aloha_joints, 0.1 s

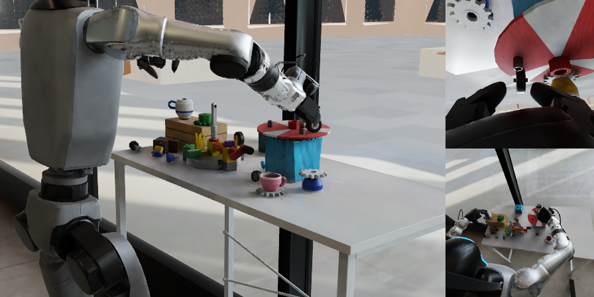R joints -71 -57 98 33 -43 10 -46, 428 -208 140, 66 -19 -73, 34 94 6, 30, tips -26 59 125, -25 96 118, -53 38 50. L joints -31 72 -24 -4 -11 3 -13, 327 167 209, -6 -60 -80, 85 -45 27, 37, tips 23 60 122, 25 102 125, 50 39 48. Camera -589 -1060 372, 65 72 -22, 74 -67 1
[-0.534, 1.262, -0.415, -0.075, -0.184, 0.061, -0.232, 0.39, 0.023, 0.060, 0.122, 0.025, 0.102, 0.125, 0.050, 0.039, 0.048, -1.237, -0.998, 1.717, 0.568, -0.747, 0.168, -0.809, 0.32, -0.026, 0.059, 0.125, -0.025, 0.096, 0.118, -0.053, 0.038, 0.050]

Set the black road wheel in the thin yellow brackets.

[-0.534, 1.262, -0.415, -0.075, -0.184, 0.061, -0.232, 0.45, 0.022, 0.060, 0.122, 0.025, 0.101, 0.125, 0.050, 0.039, 0.048, -1.225, -0.953, 1.719, 0.652, -0.740, 0.143, -0.841, 0.38, -0.026, 0.060, 0.125, -0.025, 0.096, 0.118, -0.053, 0.038, 0.050]
